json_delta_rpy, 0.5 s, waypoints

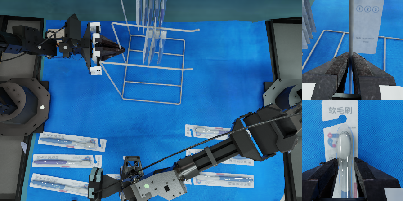R -240 95 14, 0 24 -97, 100 -1 0, 18. L 153 113 135, 7 -98 -17, -100 -7 -2, 2. Camera -162 28 768, 24 -1 -97, 0 -100 1

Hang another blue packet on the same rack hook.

{"right": {"position": {"x": 74.2, "y": -36.3, "z": 109.5}, "rotation": {"roll": 11.7, "pitch": 0.9, "yaw": -0.7}, "grip": 0.07}, "left": {"position": {"x": 0.0, "y": -0.3, "z": -0.1}, "grip": 0.00}}
